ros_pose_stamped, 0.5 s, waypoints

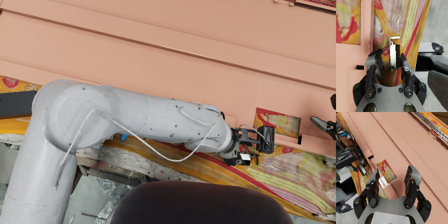R 422 -343 183, 54 65 -53, 77 -64 0, 73. L 302 -178 39, -7 -57 -82, -100 0 8, 42. Camera 190 25 903, 23 3 -97, 13 -99 0
right_pose: {position: {x: 0.4224, y: -0.3428, z: 0.1830}, orientation: {x: -0.791, y: -0.372, z: -0.440, w: 0.206}}
right_gripper: {position: 0.0730}
left_pose: {position: {x: 0.3020, y: -0.1784, z: 0.0392}, orientation: {x: 0.683, y: -0.666, z: 0.183, w: 0.239}}
left_gripper: {position: 0.0423}

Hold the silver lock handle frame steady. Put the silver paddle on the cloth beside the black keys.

right_pose: {position: {x: 0.4224, y: -0.3429, z: 0.1830}, orientation: {x: -0.791, y: -0.371, z: -0.440, w: 0.206}}
right_gripper: {position: 0.0746}
left_pose: {position: {x: 0.3049, y: -0.1625, z: 0.0866}, orientation: {x: 0.680, y: -0.667, z: 0.184, w: 0.242}}
left_gripper: {position: 0.0430}
